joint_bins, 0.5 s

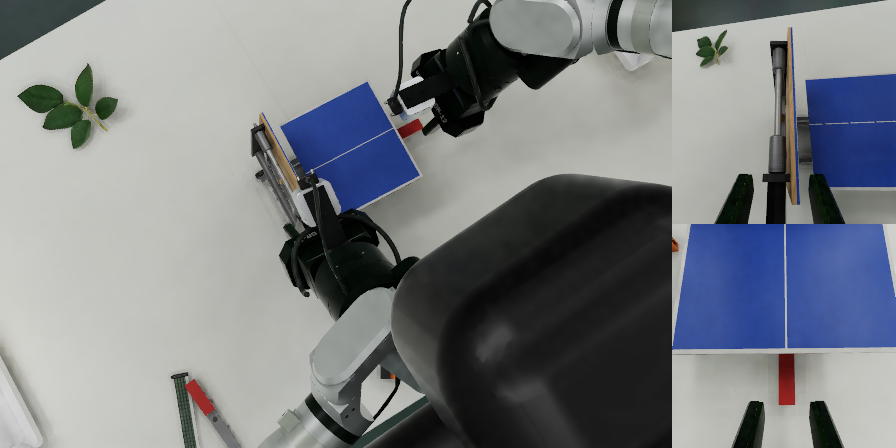R joints -54 -56 67 -69 68 -41 7, 357 -201 76, 5 52 -85, 99 -10 0, 30. L joints -31 18 -63 -110 -28 86 24, 301 17 156, 71 0 -70, -11 -99 -11, 40. Camera 156 80 1167, 13 -9 -99, -56 -83 0

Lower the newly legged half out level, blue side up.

128 128 128 128 128 128 128 90 121 130 124 133 133 127 120 105
